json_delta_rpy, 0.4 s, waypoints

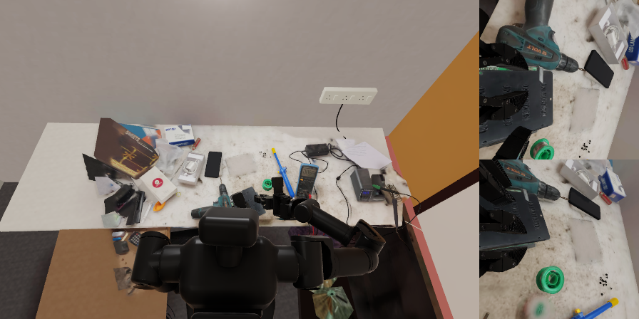R 398 -139 60, 51 40 -76, 26 -91 -31, 22. L 349 -39 54, 62 16 -77, 38 -92 12, 38. Camera -133 -11 1322, 51 -2 -86, 0 -100 2

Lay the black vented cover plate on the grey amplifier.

{"right": {"position": {"x": -5.4, "y": 3.0, "z": -3.4}, "rotation": {"roll": 0.7, "pitch": 0.9, "yaw": 0.5}}, "left": {"position": {"x": -1.0, "y": 0.9, "z": 0.8}, "rotation": {"roll": -0.3, "pitch": -0.2, "yaw": -0.4}, "grip": 0.34}}
